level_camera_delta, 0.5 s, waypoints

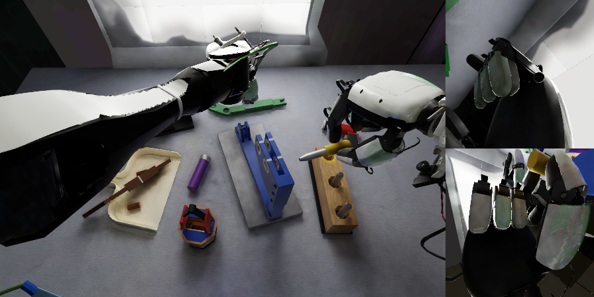R 173 365 251, -79 60 -10, 22 13 -97, 14, tips 47 91 67, 47 52 70, 23 73 8, 36 71 -7, 49 71 -22. L 34 449 464, 55 83 10, -20 2 98, 33, tips 27 -103 76, 27 -42 79, 18 -73 13, 35 -70 1, 50 -70 -13. Camera 500, -3 82 57, 100 4 0

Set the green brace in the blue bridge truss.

R500500500500500500486t500501500i500500500 L518540498500501501506t500501500i500499500
